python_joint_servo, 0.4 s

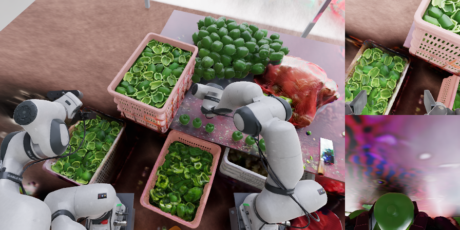R joints 16 53 5 -90 -61 111 -40, 642 -351 21, 11 -78 -62, 99 14 -1, 53. L joints 8 -62 4 -164 -2 127 10, 346 441 390, 45 -2 -89, 2 -100 3, 89. Camera -82 37 1186, 48 1 -88, 0 -100 -1
right.servo_j([0.284, 0.924, 0.080, -1.572, -1.061, 1.936, -0.690])
right.gripper.move(0.053)
left.servo_j([0.133, -1.091, 0.076, -2.858, -0.035, 2.221, 0.169])
left.gripper.move(0.089)

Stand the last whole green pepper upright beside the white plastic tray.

right.servo_j([0.213, 0.747, 0.135, -1.711, -0.956, 1.989, -0.742])
right.gripper.move(0.014)
